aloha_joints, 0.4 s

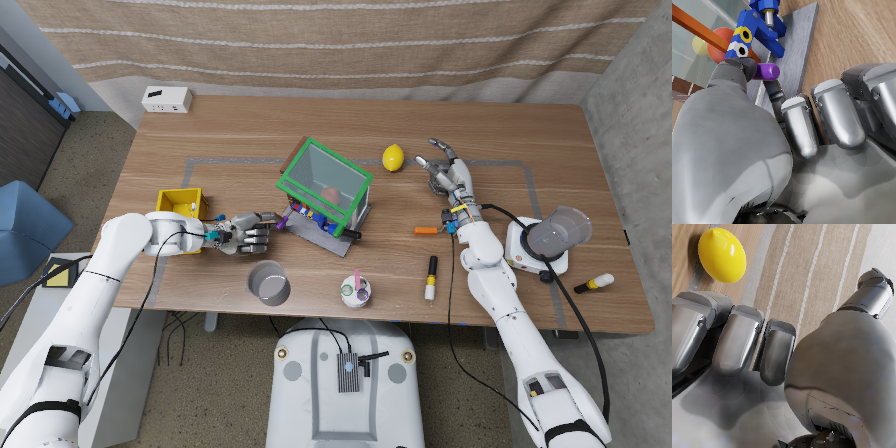R joints -47 -29 -21 -73 36 15 -1, 673 -196 154, 49 87 4, -79 43 43, 96, tips -68 -109 236, -69 -225 235, -26 -143 137, -5 -145 133, 14 -152 126. L joints 37 50 22 -89 -92 66 10, 514 157 92, 13 -99 2, -6 -3 -100, 10, tips -55 159 213, -56 180 216, -29 154 120, -8 155 117, 11 162 110. Camera 146 2 863, 42 2 -91, 2 -100 -2
[0.654, 0.870, 0.389, -1.555, -1.602, 1.153, 0.170, 0.11, -0.055, 0.159, 0.213, -0.056, 0.180, 0.216, -0.029, 0.154, 0.120, -0.008, 0.155, 0.117, 0.011, 0.162, 0.110, -0.823, -0.510, -0.375, -1.278, 0.626, 0.253, -0.015, 1.00, -0.068, -0.109, 0.236, -0.069, -0.225, 0.235, -0.026, -0.143, 0.137, -0.005, -0.145, 0.133, 0.014, -0.152, 0.126]

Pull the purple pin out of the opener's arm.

[0.657, 0.868, 0.398, -1.557, -1.603, 1.157, 0.162, 0.04, -0.055, 0.159, 0.213, -0.056, 0.180, 0.216, -0.029, 0.154, 0.120, -0.008, 0.155, 0.117, 0.011, 0.162, 0.110, -0.823, -0.510, -0.375, -1.278, 0.626, 0.253, -0.015, 1.00, -0.068, -0.109, 0.236, -0.069, -0.225, 0.235, -0.026, -0.143, 0.137, -0.005, -0.145, 0.133, 0.014, -0.152, 0.125]
